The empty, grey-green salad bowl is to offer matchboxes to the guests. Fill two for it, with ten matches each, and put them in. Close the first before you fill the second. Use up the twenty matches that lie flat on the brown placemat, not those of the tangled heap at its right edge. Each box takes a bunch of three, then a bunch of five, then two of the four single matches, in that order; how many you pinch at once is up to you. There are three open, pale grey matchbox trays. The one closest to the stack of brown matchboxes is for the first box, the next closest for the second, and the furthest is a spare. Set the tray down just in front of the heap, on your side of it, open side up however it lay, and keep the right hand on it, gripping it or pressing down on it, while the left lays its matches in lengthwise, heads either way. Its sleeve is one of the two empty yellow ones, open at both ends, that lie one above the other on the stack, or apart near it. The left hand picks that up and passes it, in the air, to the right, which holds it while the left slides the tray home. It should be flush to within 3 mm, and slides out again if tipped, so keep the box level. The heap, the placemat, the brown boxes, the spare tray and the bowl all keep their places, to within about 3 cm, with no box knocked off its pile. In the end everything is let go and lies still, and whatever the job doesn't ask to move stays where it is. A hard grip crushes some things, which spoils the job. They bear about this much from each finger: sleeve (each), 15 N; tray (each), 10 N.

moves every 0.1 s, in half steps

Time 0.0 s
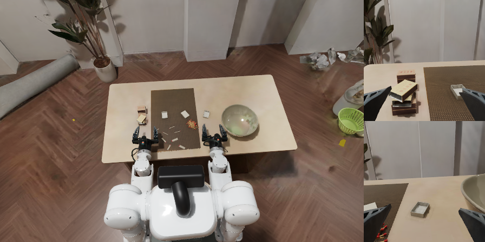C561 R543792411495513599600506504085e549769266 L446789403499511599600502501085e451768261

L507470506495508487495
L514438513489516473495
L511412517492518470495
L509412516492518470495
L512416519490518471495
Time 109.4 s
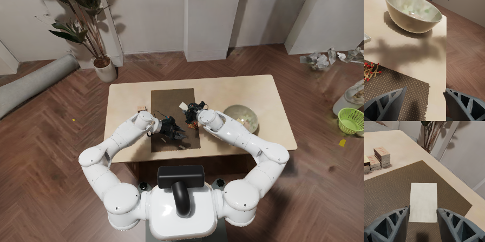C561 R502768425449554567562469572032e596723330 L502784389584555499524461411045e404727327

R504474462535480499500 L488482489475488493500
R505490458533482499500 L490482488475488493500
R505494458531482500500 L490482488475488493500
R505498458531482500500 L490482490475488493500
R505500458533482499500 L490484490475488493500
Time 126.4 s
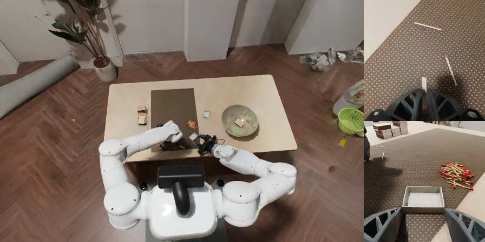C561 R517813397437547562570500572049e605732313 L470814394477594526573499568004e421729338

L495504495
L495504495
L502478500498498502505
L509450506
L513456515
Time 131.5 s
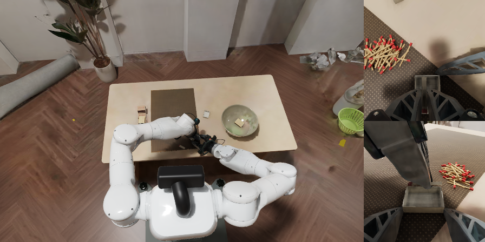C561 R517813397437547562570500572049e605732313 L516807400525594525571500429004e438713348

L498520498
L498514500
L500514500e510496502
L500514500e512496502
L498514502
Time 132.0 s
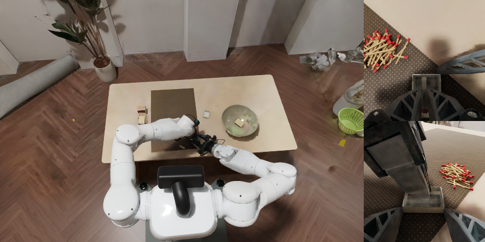C561 R517813397437547562570500572049e605732313 L516810399525594524571499430004e439713349

L500510502
L500506500
hold
hold
hold
L498502500500498502514
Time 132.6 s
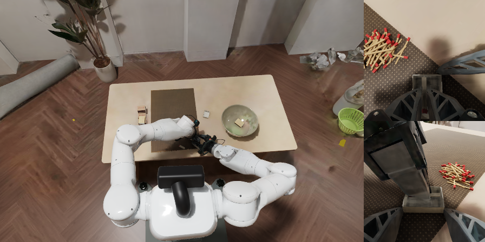C561 R517813397437547562570500572049e605732313 L516811400524594524571500430007e440714349

L498502500500498502506
hold
hold
hold
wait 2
L498476498500506498500
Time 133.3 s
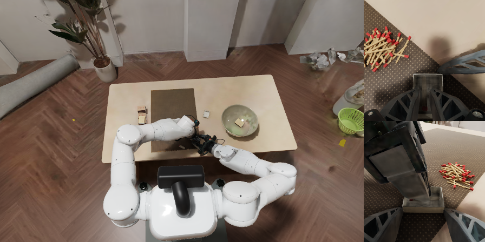C561 R517813397437547562570500572049e605732313 L515811399524594524571500430010e439713349

L495454497500510498500
L484462497502522498513
L479482492503534496513
L473498484500536498508
L472500488500534498500
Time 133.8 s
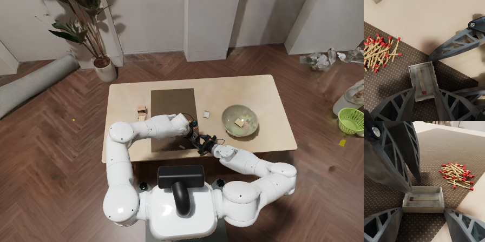C561 R517813397437547562570500572049e605732313 L512806396532593517551498414022e433707348

L474500488500534498500
L470500488502536498500
L472498488503536496500
L472500486500536498500
L470500488500534498500
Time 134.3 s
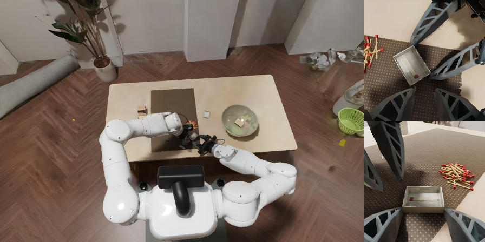C561 R517813397437547562570500572049e605732313 L507806392539592506520498402022e430702348

L471500490502534498500
L470500490502534498500
L472500488500536498500
L470500490500536498500
L471500490502534498500e490502498
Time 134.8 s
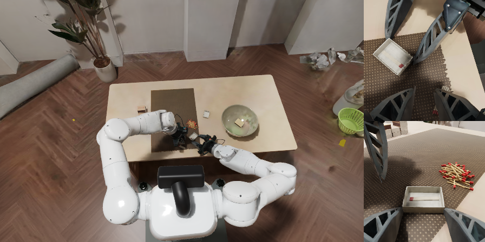C561 R517813397437547562570500572049e605732313 L501806388541591493487499401022e429699348

L483500494500520498500e490506498
L487500493498516498500
L484500490500522498500
L481502492500522498500
L488500498500512500500
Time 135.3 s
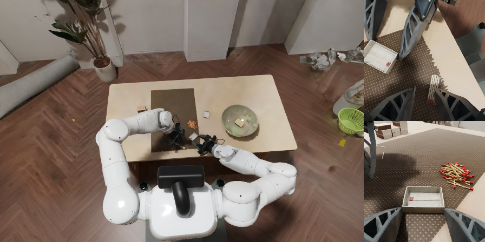C561 R517813397437547562570500572049e605732313 L497806386541590486470499405022e428699348

L491502496502512500500
L489500492500518498500
L486500491500520498500
L485502495500518500500
L491502494500510502500
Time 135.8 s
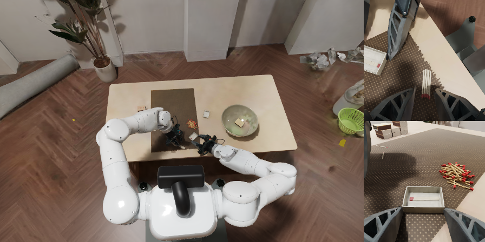C561 R517813397437547562570500572049e605732313 L495806384540590481457500410022e429700348

hold
hold
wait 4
L509522494500506500500
L519540490500512500500
L517536487498508500500
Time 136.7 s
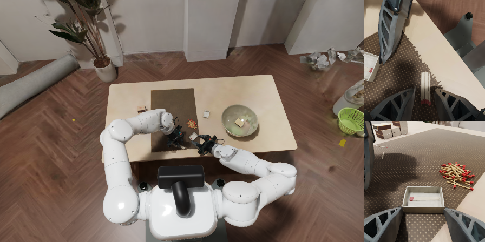C561 R517813397437547562570500572049e605732313 L497810383538590479452500412022e432702349

L508524491
L505518497
L505514497
L505510497
L502506500
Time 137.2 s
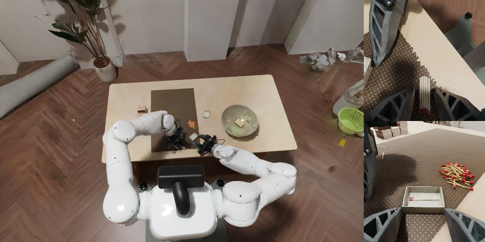C561 R517813397437547562570500572049e605732313 L498814382538590479452500412023e434705349

L500504500
L500504498500500498495
L500504498500500498495
L500504500500500500490
L502504500502500500490
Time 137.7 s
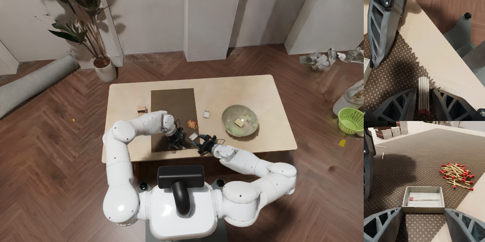C561 R517813397437547562570500572049e605732313 L498814382538590478451499413017e434705349

L502504500502500500491
L502504502500498500493
L500502502500498500495
L500500502500498498495
L500502502502498498495
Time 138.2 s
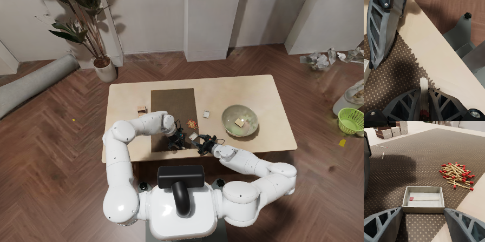C561 R517813397437547562570500572049e605732313 L498814381538590478451500413008e434704349

L498502502502500500495
L498502502500500500505
hold
L502474511
L507448518
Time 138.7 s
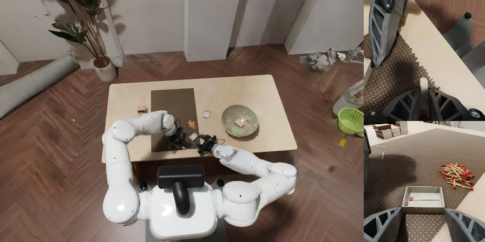C561 R517813397437547562570500572049e605732313 L498813382538590478451499413008e433704349

L509454516
L503480507
hold
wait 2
L509498504500482500508
L518496512500466500500
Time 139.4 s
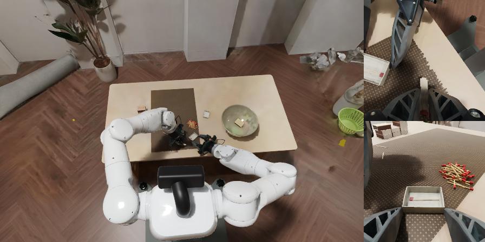C561 R517813397437547562570500572049e605732313 L500807385540590482460500409008e432701349

L522496513500462498500
L521496515500462498500
L522496513498462500500
L522496511498460500500
L524496511500460498500e481520494
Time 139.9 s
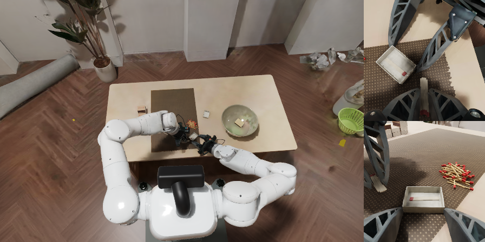C561 R517813397437547562570500572049e605732313 L505806389543590498495500400008e429702348

L523498509500462498500e481526492
L525498509498462498500
L525498509498462498500
L524498511498460498500
L523498509498460498500
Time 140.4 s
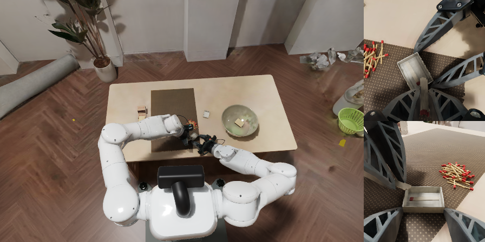C561 R517813397437547562570500572049e605732313 L510806393542590513528500404008e426707347

L525498509500462498500
L525498509498462498500
L525498507498462500500
L527498508498462500500
L528508504498470498500e519542496
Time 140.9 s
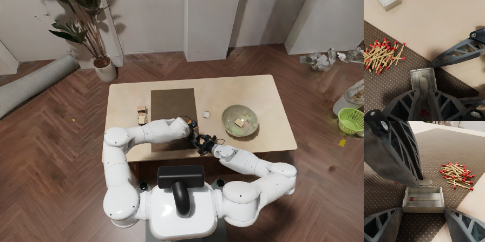C561 R517813397437547562570500572049e605732313 L514805397534590527561501421008e428715346

L522518503500478498500
L514522503498480498500
L510512500498490498500
L504510501
L502512500
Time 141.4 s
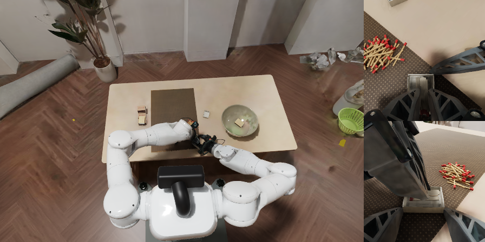C561 R517813397437547562570500572049e605732313 L517808398531590531570500429008e431721345

L502516500
L502516498
L502514498
L502508498
L502504498
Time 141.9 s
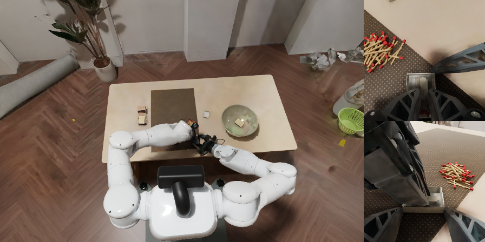C561 R517813397437547562570500572049e605732313 L517811398531590531571500429008e432722345

L502504498
L502504498
hold
hold
hold
L500500500500500500514
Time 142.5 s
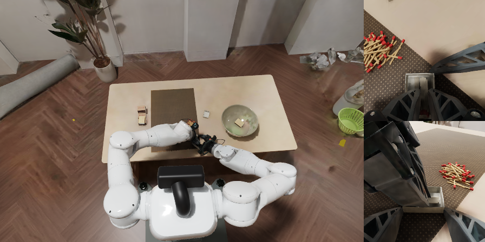C561 R517813397437547562570500572049e605732313 L517811398531590531570500429010e432722345

L500500500500500500506
hold
hold
hold
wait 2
L494476501
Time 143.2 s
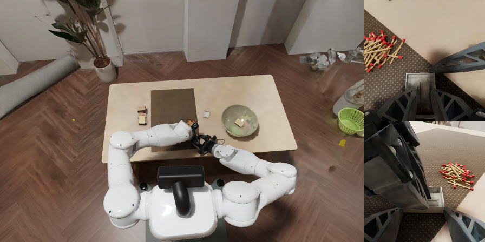C561 R517813397437547562570500572049e605732313 L517811397531590531570500429014e431722345

L487452503
L461460512502506500500
L432484521502510500500
L420500520502508502500
L422500520502506502500
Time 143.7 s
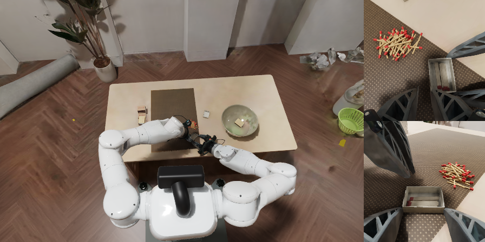C561 R517813397437547562570500572049e605732313 L505806399534590528565499424014e422716343

L425500519502508502500
L424500521502506502500
L425498519502508500500
L422498520502508500500
L422500520502506502500
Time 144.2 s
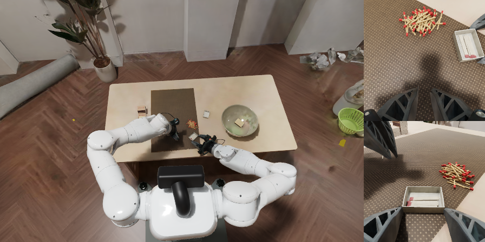C561 R517813397437547562570500572049e605732313 L490806402536590525559499419014e414711340

L424500521502506502500
L422498520502508500500
L422498522502506500500
L420500522502506502500
L422500520502508502500e477500483
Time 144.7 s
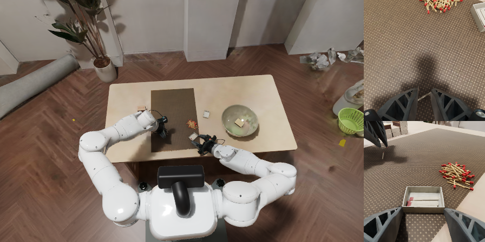C561 R517813397437547562570500572049e605732313 L473806405538590522552499414014e407707337

L426500519502506502500e479502483
L454500513
L463500511500502500500
L463498511
L456500513502502502500
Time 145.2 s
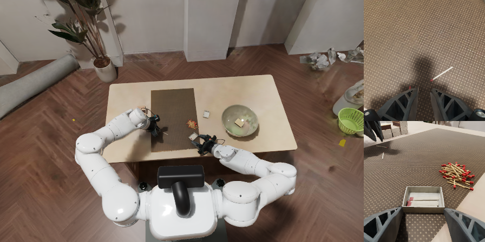C561 R517813397437547562570500572049e605732313 L462806408539590520548499412014e405707334

L465500509
L472498508
L476498509502502500500
L478498508
L476500507
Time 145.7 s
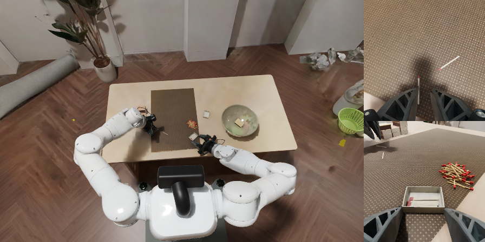C561 R517813397437547562570500572049e605732313 L456806409540590520545499411014e404707334

L476500507
L478500506502502502500
L485498505
L491498504
L495498505
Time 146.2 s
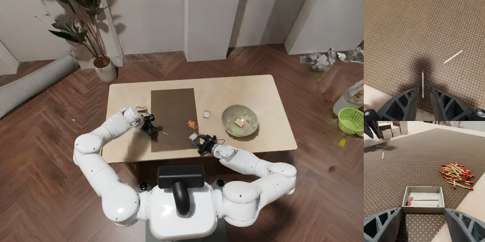C561 R517813397437547562570500572049e605732313 L454806409539590519545500410014e404707334

L495500505
L493500505
L495498503
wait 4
L509522504
L519540508500498500500
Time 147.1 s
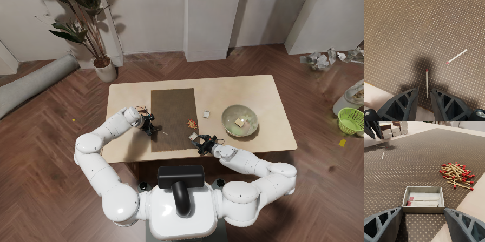C561 R517813397437547562570500572049e605732313 L454808410539590520545501411014e404708334

L522534503
L514520503
L511516506
L509514504
L508510502
